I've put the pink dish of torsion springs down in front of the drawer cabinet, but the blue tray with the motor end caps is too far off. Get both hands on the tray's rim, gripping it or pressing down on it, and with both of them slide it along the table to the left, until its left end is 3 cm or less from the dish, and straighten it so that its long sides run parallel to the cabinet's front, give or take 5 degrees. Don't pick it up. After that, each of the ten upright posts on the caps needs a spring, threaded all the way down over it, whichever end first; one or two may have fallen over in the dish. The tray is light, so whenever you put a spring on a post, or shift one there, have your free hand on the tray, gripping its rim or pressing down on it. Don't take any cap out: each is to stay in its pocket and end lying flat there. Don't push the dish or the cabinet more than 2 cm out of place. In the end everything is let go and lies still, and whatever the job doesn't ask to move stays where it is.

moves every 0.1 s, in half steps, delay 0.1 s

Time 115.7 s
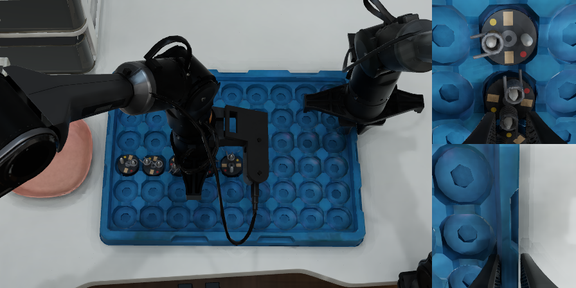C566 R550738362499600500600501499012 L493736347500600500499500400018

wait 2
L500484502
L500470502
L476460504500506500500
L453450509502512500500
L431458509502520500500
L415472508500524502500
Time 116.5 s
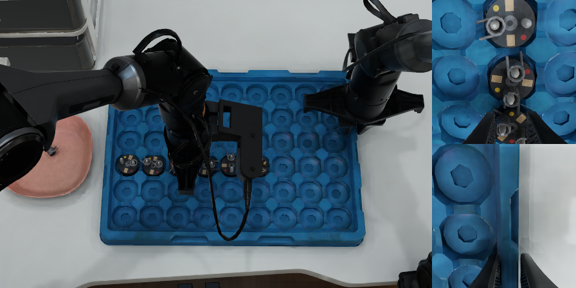C566 R550738362499600500600501499012 L490732348501600501496501400018

L409484508500526502500
L411490512500526502500
L415492512502526500500
L417492514504526500500
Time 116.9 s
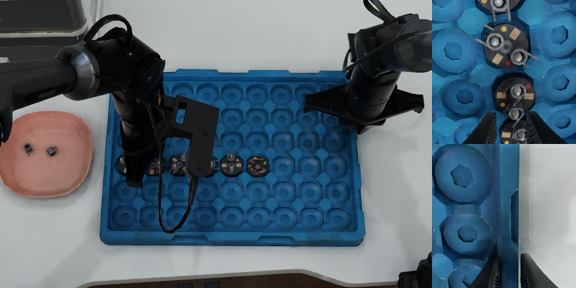C566 R550738362499600500600501499012 L475730349499600499484499401018

L417492514504526500500
L415492516504526500500
L415492516504526500500
L413494514504528500500
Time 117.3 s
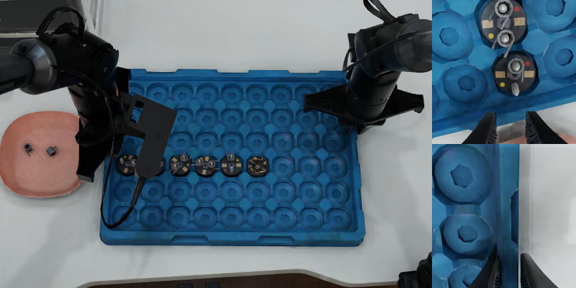C566 R550738362499600500600501499012 L461730350500600499472499404018

L413494514504528500500
L413494514502528500500
L413494514502528500500
L419494512502526502500
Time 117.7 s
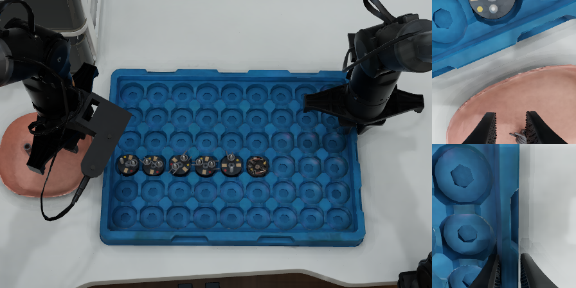C566 R550738362499600500600501499012 L448730353501600499460500408018

L441494506502520502500
L452496505504516502500
L456500503504514502500
L458502505502514500500
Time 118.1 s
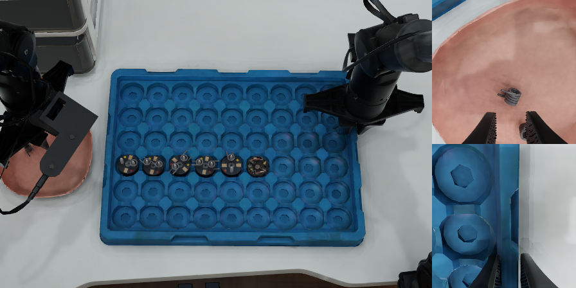C566 R550738362499600500600501499012 L438730354501600500452500412018

L464500504502512500500
L472504502502510502500
L480508499
L484510499
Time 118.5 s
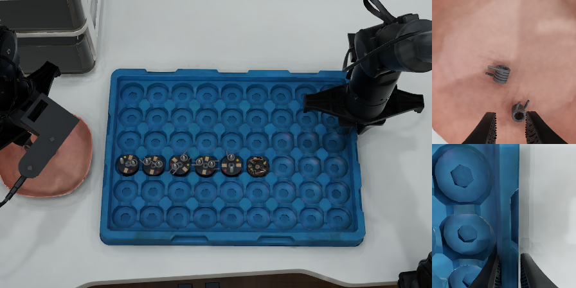C566 R550738362499600500600501499012 L434731354501600500448501415018

L484512499
L484516497
L484516495
L488510495
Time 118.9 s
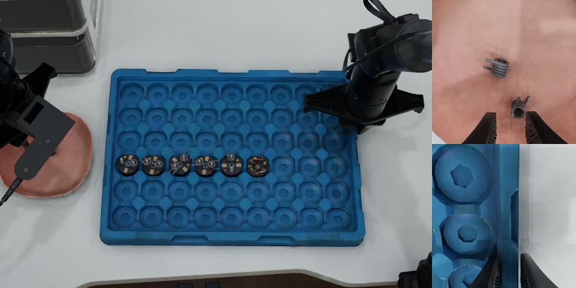C566 R550738362499600500600501499012 L432733355501600502448502415018

L492506495
L494504496
L494504496
L494504496
L494502496
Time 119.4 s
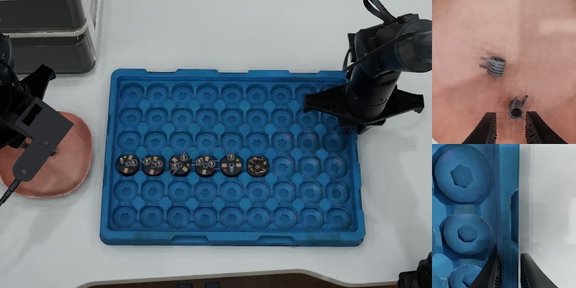C566 R550738362499600500600501499012 L431733355501600501447502415018

L496502496
hold
hold
hold
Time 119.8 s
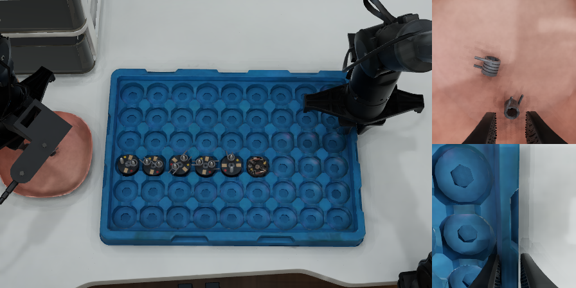C566 R550738362499600500600501499012 L431734354500600501446501416018

hold
L498506500
L496512498
L498518500
L498518500
L500514502
L500512502
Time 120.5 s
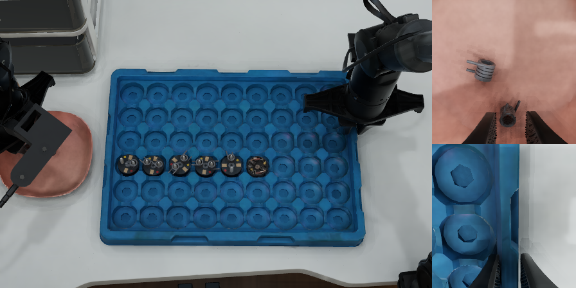C566 R550738362499600500600501499012 L430736354500600500446500416018

L500514502
L500512502
L500512502
L500512502
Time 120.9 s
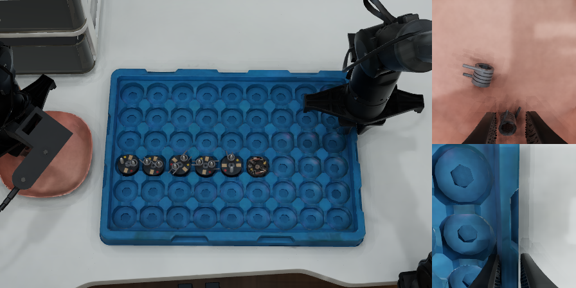C566 R550738362499600500600501499012 L430738354500600500446500416018

L502508502
L502504502
hold
hold
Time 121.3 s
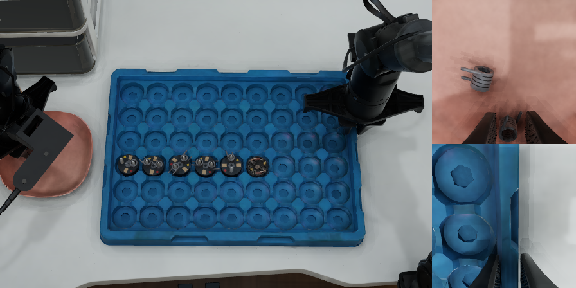C566 R550738362499600500600501499012 L430740354500600500446500416018

hold
L500500502500500500490
L500500502500500500490
L500500502500500500495
hold
